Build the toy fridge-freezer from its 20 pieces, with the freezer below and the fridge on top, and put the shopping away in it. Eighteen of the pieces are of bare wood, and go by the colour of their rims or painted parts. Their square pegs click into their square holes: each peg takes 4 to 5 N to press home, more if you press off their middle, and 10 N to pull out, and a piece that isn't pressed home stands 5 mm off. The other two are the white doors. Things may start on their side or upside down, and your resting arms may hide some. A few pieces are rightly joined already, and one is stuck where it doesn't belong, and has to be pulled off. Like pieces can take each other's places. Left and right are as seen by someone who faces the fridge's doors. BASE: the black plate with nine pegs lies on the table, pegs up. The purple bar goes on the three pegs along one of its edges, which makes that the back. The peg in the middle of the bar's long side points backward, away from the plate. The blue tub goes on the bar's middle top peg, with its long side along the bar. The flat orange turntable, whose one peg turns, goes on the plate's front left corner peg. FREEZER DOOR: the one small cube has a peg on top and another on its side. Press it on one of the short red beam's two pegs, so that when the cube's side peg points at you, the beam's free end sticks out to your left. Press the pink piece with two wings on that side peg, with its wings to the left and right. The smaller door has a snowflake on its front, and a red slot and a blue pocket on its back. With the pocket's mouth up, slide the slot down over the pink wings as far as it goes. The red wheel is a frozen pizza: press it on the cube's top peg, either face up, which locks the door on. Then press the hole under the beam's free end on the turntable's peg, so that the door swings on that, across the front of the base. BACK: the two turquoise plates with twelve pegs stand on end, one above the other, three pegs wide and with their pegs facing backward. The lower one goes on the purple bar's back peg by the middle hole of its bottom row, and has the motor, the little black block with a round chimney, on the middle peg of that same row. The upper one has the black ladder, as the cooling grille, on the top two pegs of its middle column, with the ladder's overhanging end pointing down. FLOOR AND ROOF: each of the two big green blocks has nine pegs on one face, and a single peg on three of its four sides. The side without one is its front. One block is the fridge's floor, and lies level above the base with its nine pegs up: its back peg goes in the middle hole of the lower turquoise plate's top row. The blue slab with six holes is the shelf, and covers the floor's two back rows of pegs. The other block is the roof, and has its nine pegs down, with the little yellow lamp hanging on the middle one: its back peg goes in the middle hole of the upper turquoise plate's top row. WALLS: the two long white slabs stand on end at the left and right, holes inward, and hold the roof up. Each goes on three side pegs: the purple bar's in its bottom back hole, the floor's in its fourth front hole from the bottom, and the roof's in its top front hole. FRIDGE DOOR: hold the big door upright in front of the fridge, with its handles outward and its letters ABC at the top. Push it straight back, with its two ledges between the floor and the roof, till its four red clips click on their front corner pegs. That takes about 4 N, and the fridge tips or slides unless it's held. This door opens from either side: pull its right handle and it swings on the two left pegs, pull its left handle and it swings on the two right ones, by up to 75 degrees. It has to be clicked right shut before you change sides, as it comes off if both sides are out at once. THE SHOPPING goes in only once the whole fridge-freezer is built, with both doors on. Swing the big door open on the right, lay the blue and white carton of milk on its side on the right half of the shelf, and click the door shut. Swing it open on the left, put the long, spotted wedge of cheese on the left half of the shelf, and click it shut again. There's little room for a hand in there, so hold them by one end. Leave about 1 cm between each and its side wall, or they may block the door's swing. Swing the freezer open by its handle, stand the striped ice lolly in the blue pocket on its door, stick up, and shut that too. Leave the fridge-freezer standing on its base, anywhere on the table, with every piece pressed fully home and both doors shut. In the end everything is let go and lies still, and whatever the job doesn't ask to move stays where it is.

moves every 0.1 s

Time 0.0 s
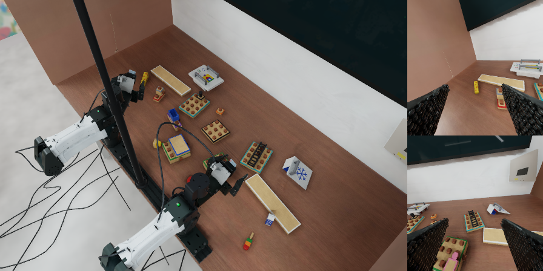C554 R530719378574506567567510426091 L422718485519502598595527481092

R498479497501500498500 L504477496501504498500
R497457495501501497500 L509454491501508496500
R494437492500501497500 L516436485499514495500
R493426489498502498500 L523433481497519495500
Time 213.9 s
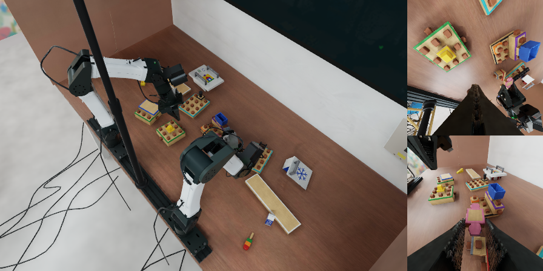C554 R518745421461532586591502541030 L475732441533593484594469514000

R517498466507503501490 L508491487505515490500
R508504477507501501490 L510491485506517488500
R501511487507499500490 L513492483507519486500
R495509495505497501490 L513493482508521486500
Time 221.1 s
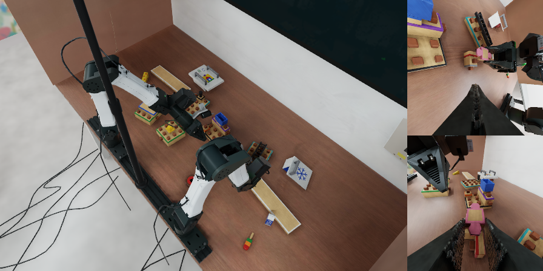C554 R524750416464523591592494538030 L501744423569562462523432430000

R488511497496499505490
R491509498498499503490
R491509499498499503490
R491509499498499503490
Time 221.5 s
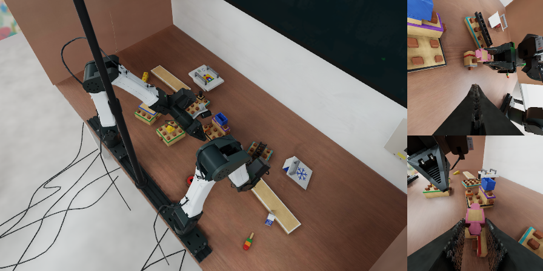C554 R524751416464523590592496538030 L501744423569562462523432430000

R491509498498499503490
R491509498498499503490
R490509498498499503490
R491509498498499503490
R490509498498499503490
R490509498498499503490
R490509498498499503490
R490510498497499503490
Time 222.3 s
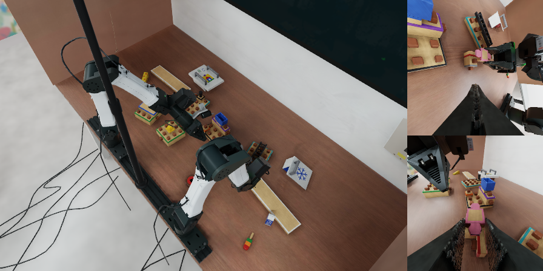C554 R524751416464523590592495538030 L501744423569562462523432430000

R490510498497499504490
R491509498497500503490
R492509497497500503490
R492509497497500503490
R492509498497500503490
R492509498497500503490
R492509498497500503490
R493509497497500503490
R493509497497500503490
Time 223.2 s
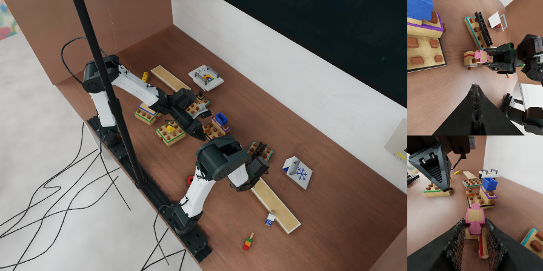C554 R523751416463523590592496539030 L501744423569562462523432430000

R495507498498500503490
R495507498498500503490
R495506498498500503490
R495505498
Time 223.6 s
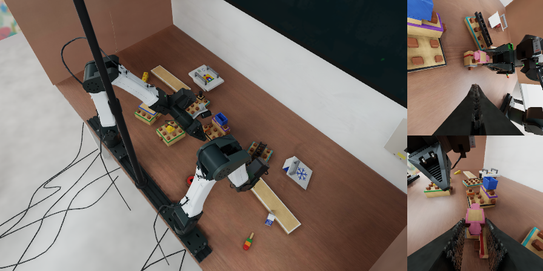C554 R523752416463523590592496539030 L501744423569562462523432430000

R495505498
R495505498
R495505498
R496505498
R495505498
R495505498
R496505498
R496505498
R496505499
R496505499
R496505499
R496504498
R496504498
R496504499
R496504499
R496504499
R496503499
R497503498
R497503498
R497503499
R497503499
R497503499
R497503498
R497503499
R497503499
R497503498
R497503498
R497503499
R497503499
R497503499
R497503498
R497503498
R497503499
R498503499
R498503499
R498503499
R498502499
R498502499
R498502499
R498502499
R498502499
R498502499
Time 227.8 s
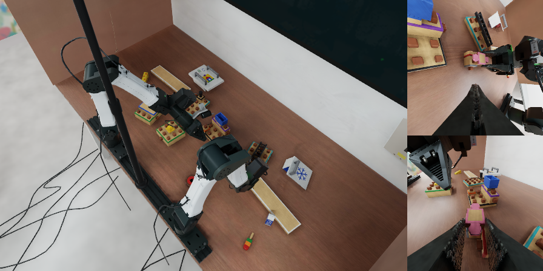C554 R522753415462523590592498539030 L501744423569562462523432430000

hold
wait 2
R501500499
R503500498
R501501499
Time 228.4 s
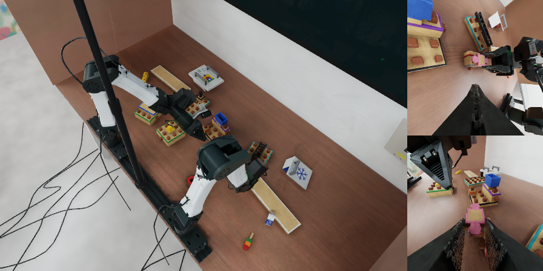C554 R521753415462524589592501539030 L501744423569562462523432430000

R501501501
R501502502
R501503501
R500503500
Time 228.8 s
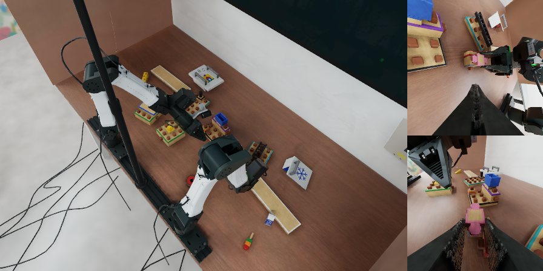C554 R522754415462523590592499539030 L501744423569562462523432430000

hold
hold
R501501501
hold
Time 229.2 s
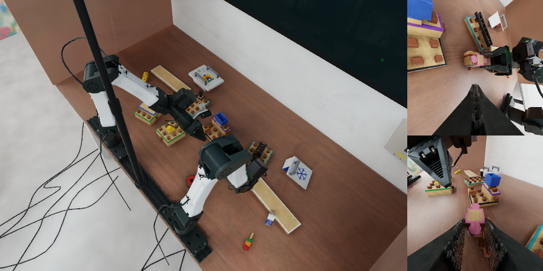C554 R521754415462523590592499539030 L501744423569562462523432430000

R500502500
hold
R499501500
R500501500
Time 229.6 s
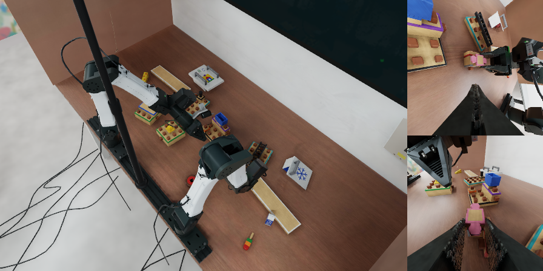C554 R521754415462523590592499539030 L501744423569562462523432430000

R500502500
R501502500
R502503501500501499490
R501503500500500500490
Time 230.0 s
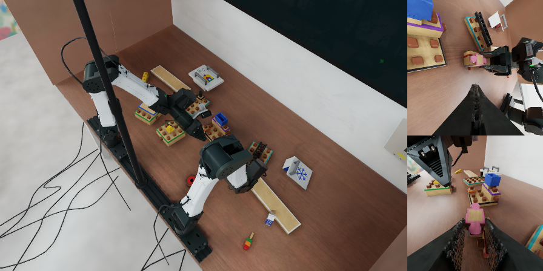C554 R522755415462523590592498539030 L501744423569562462523432430000

R499503499
hold
R500502500
hold
hold
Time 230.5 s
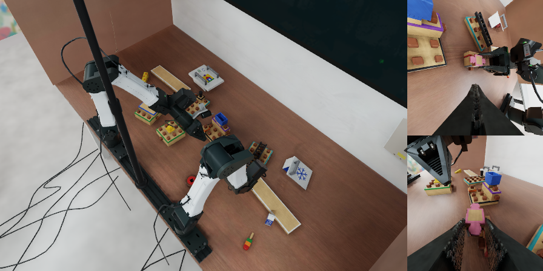C554 R521755415462523590592499539030 L501744423569562462523432430000

hold
hold
R501510499497502500490
R502520497494503500490
R502522497493504500490
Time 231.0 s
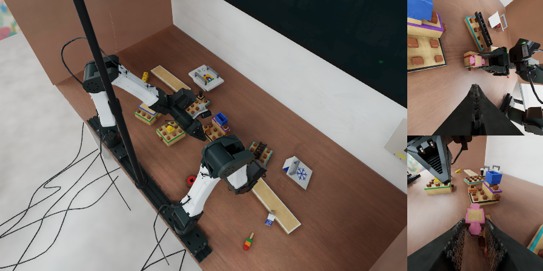C554 R521756415462523590592499539030 L501744423569562462523432430000

R503525496491506500490
R503527495489507501490
R504530494487508502490
R504530494487508502490
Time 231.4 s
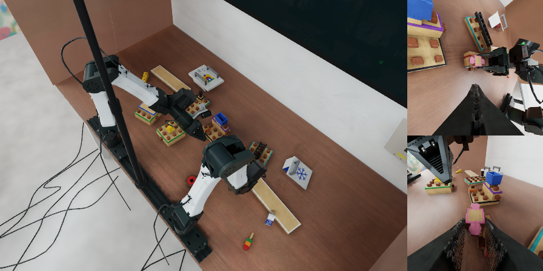C554 R521756415461522590592497540030 L501744423569562462523432430000

R504530494487508501490
R504530494487508501490
R504530494487508501490
R503521496491505501490
R502513498495503501490
R501507499497502500490
R501502500500500501490
R500503500
R501504500
R501504500
R501504500
R501504500
R501504500
R501504500
R501504500
R501504500
R501504500
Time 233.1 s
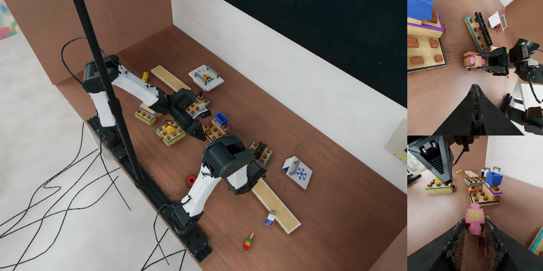C554 R521756415461521590591497540030 L501744423569562462523432430000

R501512499493502500490
R502519497488502500490
R503522497488503498490
R503526495488505496490
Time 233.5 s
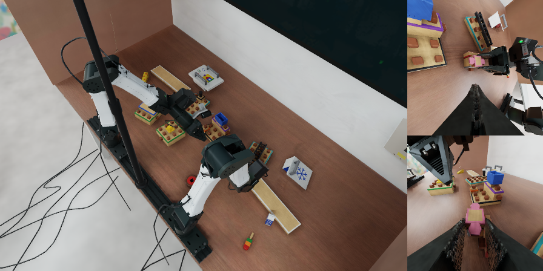C554 R521756415459523588591500542030 L501744423569562462523432430000

R503530494487507496490
R503533494485508497490
R503533493485508498490
R503533493485508498490
R503533493485508498490
R504533493485508498490
R503523495489506498490
R504514497493504498490
R502508499496503498490
R500502501498501498490
R500503501
R500503500
R500503500
R501503501498501498490
R501503501498501498490
R501504501498501498490
R501504501497502498490
R501504501497502498490
R501513498494503499490
R502522496492504500490
R502527494490506500490
R503532493488507499490
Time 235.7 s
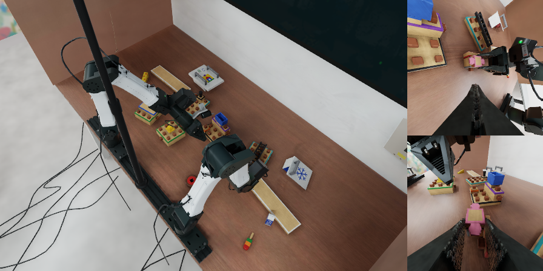C554 R521756415458522588590499543030 L501744423569562462523432430000

R503537493484508500490
R502541492481509500490
R503541492482509499490
R503540492482509499490
R503540492482509500490
R503540492482509500490
R502529495487507500490
R502517497493504500490
R500509499496502500490
R498502501499500500490
R498503501
R498504501
